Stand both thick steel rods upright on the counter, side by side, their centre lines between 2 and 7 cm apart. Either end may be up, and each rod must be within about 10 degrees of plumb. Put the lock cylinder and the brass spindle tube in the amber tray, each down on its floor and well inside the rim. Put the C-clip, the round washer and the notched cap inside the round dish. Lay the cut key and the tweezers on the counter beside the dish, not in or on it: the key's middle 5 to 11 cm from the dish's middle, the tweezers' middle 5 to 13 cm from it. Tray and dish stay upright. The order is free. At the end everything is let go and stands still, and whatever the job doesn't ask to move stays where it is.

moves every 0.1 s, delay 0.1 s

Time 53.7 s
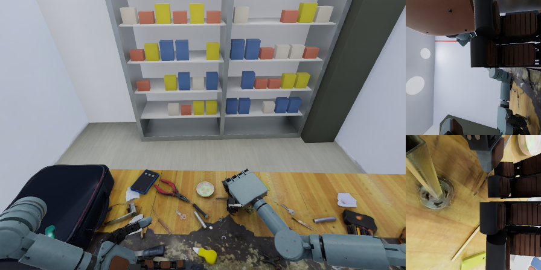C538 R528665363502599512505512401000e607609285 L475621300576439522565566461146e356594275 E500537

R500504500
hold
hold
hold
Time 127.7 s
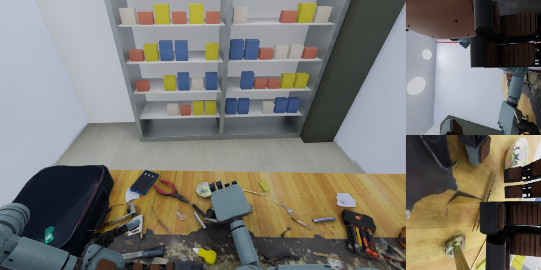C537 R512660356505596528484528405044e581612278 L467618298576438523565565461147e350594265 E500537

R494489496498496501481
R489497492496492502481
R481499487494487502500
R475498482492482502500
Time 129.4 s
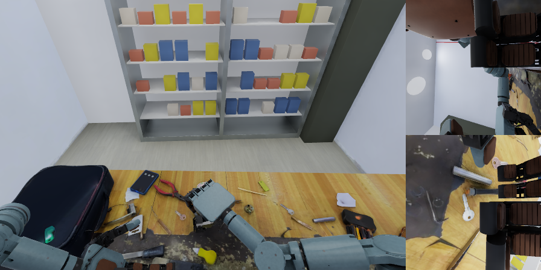C537 R493656343492599505531508405024e594605289 L467618298576438523565565461147e350594265 E500537

R506510504
R503509503
R501506501
R501503500
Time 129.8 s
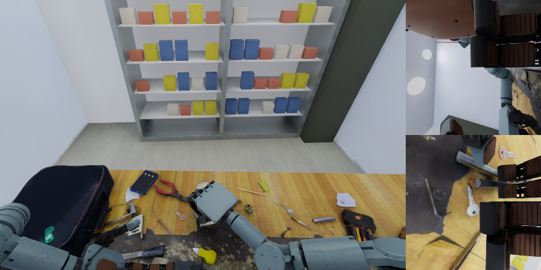C537 R495660344492600506531508405024e594606289 L467618298576438523565565461147e350594265 E500537

hold
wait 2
R500502500
R500503500
R500503500
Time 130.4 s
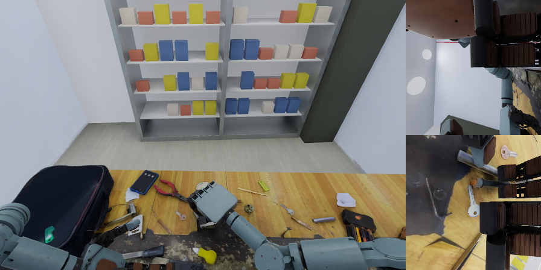C537 R495661344492600506531508405024e594606288 L467618298576438523565565461147e350594265 E500537

R500503500
R500503500
R500503500
R500500500
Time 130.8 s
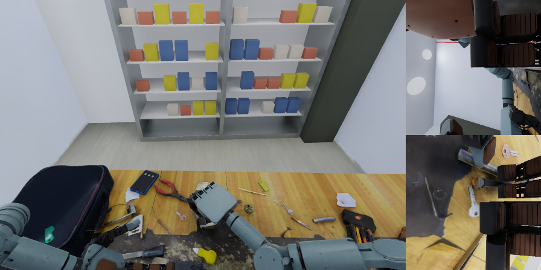C537 R495661345492599506531508405024e593606288 L467618298576438523565565461147e350594265 E500537

R500500500
hold
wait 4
R500501500
R501501498502498498500
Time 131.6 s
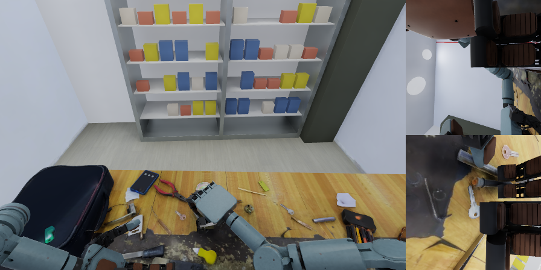C537 R495661344492599506531508405023e594606288 L467618298576438523565565461147e350594265 E500537

R502501495503496495500
R503501495503496494500
R503500495504495495500
R505500493502492497500
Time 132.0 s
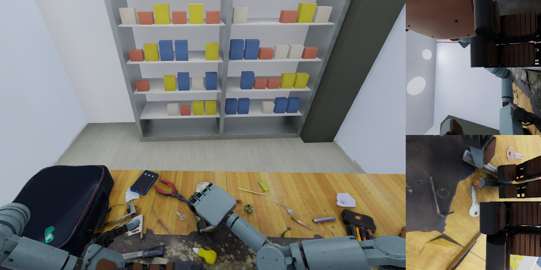C537 R496661342499599511538511408024e596605290 L467618298576438523565565461147e350594265 E500537

R507500493500490499500
R509500494501490500500
R510501493501490500500
R510502494500490499500
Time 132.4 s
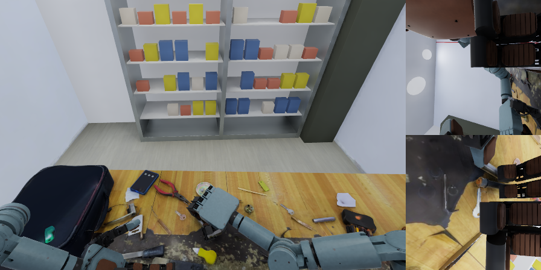C537 R499661338497599511552511415025e602603291 L467618298576438523565565461147e350594265 E500537

R509501495501490499500
R506500498501494499500
R502500501
hold
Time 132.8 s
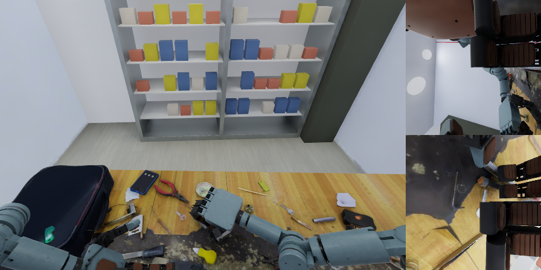C537 R501661337497599511560510421025e605601293 L467618298576438523565565461147e350594265 E500537

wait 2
R501500500496500502500
R500500500491500503500
R499500504495500501500
R498500507
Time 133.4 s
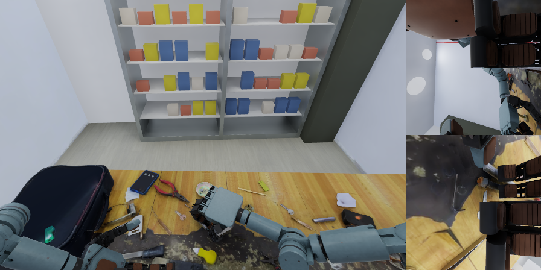C537 R501661337494600502560505420024e605600293 L467618298576438523565565461147e350594265 E500537

R496500507
R496500508e494504498
R496500508e494505497
R496500508
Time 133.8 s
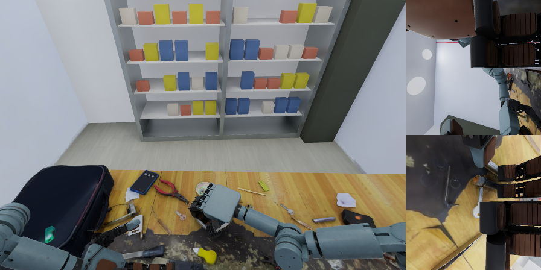C537 R499661340495600502560505420023e603600293 L467618298576438523565565461147e350594265 E500537

R497501506
R498501503
hold
hold
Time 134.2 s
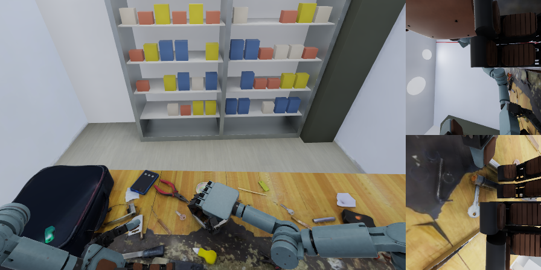C537 R498661342494600502560505420022e601600293 L467618298576438523565565461147e350594265 E500537

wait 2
R498500501
R497500502
R495500502
R494500502
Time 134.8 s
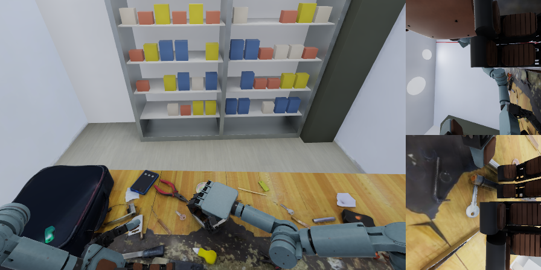C537 R497661342495600503560505420022e600600293 L467618298576438523565565461147e350594265 E500537

R495500502
R496500502
R497500501
Re500504497
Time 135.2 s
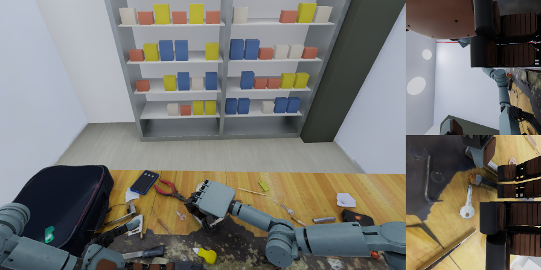C537 R495661343495600503560505420023e598600293 L467618298576438523565565461147e350594265 E500537

R500498500e503504497
R500495500
R500490500
R500487500
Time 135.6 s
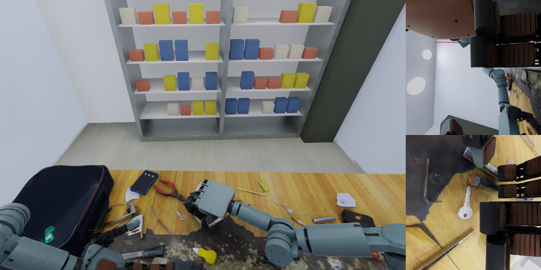C537 R495659343495600503560505420024e599602292 L467618298576438523565565461147e350594265 E500537

R498490501503508502528
R497494502506516503528
R494497498504517505513
R494496499505517504500
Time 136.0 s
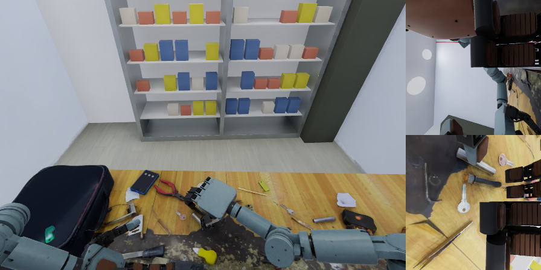C537 R495656345494599513544514411051e598606288 L467618298576438523565565461147e350594265 E500537

R495497499507517503493
R494497499506517504493
R495497499505514503500
R496498499504511502500
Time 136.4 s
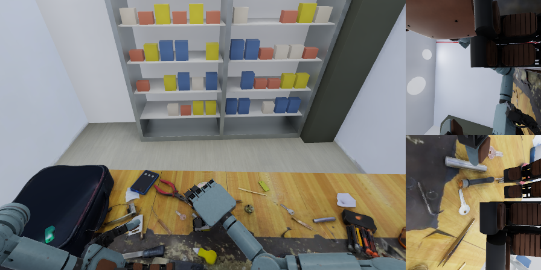C537 R493654345494597524520525405043e590612281 L467618298576438523565565461147e350594265 E500537

R497499500503507502500
R497499499502504501500
hold
hold
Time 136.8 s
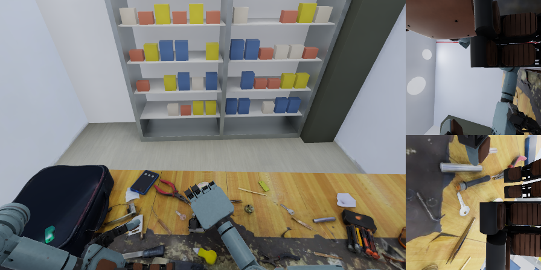C537 R492653345495596528513528405044e585614277 L467618298576438523565565461147e350594265 E500537

hold
hold
R504503501
R508506501
R509509502
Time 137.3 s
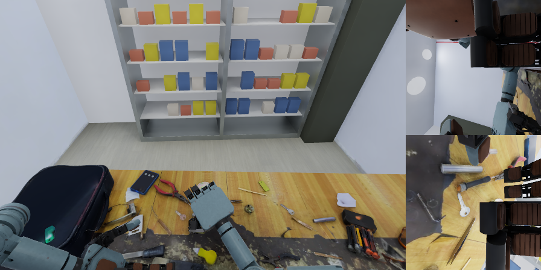C537 R494654345495596528513528405044e585614277 L467618298576438523565565461147e350594265 E500537

R508511502
R505509501
R502507500
R500503500
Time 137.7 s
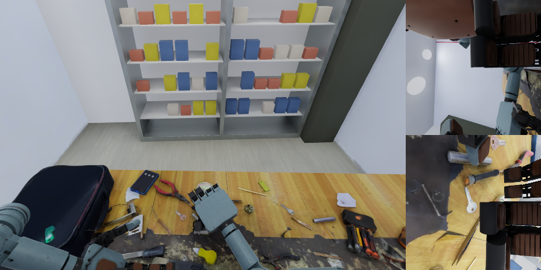C537 R496658346495596527512528405044e586615276 L467618298576438523565565461147e350594265 E500537

hold
hold
hold
R500502500
R500503500
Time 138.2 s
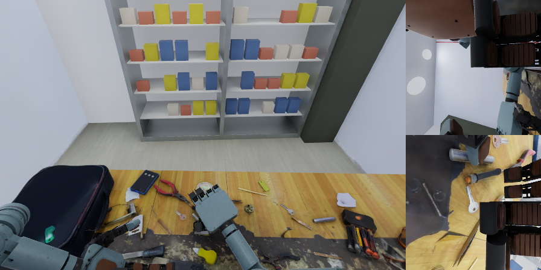C537 R496658346495596527512528405044e586615276 L467618298576438523565565461147e350594265 E500537

R500502500
R500502500
R500503500
R500503500
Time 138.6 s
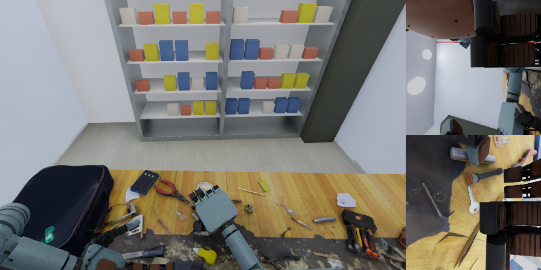C537 R496659346494596527512528405043e585615276 L467618298576438523565565461147e350594265 E500537

R500500500
R500500500
hold
hold
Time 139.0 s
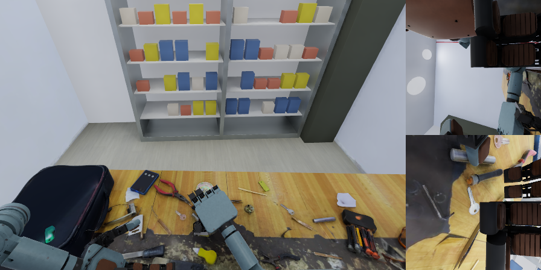C537 R496659346494596528512528405043e585615276 L467618298576438523565565461147e350594265 E500537

hold
hold
R500502500
R502502498500498500500
R503501496500496500500
